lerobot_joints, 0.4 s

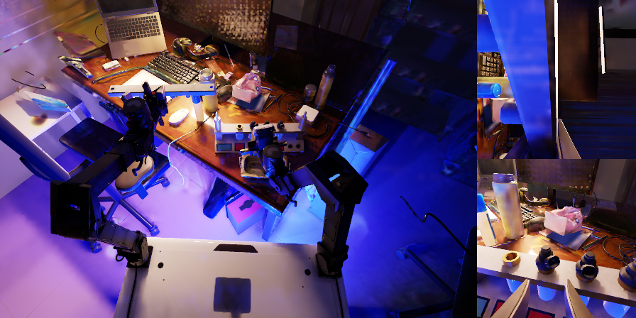R joints 35 105 40 60 21 1, 428 -74 114, 96 26 -11, 26 -97 2, 35. L joints -8 80 55 27 0 -89, 460 249 285, 99 -10 -1, 1 1 100, 17. Camera -177 -36 839, 56 3 -83, 5 -100 -1
{"right_j1.pos": 34.5, "right_j2.pos": 104.6, "right_j3.pos": 40.3, "right_j4.pos": 60.4, "right_j5.pos": 20.9, "right_j6.pos": 0.6, "right_grip.pos": 40, "left_j1.pos": -7.6, "left_j2.pos": 80.1, "left_j3.pos": 54.7, "left_j4.pos": 26.6, "left_j5.pos": -0.4, "left_j6.pos": -89.3, "left_grip.pos": 19}

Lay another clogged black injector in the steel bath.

{"right_j1.pos": 34.0, "right_j2.pos": 107.2, "right_j3.pos": 41.9, "right_j4.pos": 63.3, "right_j5.pos": 19.6, "right_j6.pos": 0.2, "right_grip.pos": 40, "left_j1.pos": -7.6, "left_j2.pos": 80.1, "left_j3.pos": 54.7, "left_j4.pos": 26.6, "left_j5.pos": -0.4, "left_j6.pos": -89.3, "left_grip.pos": 0}
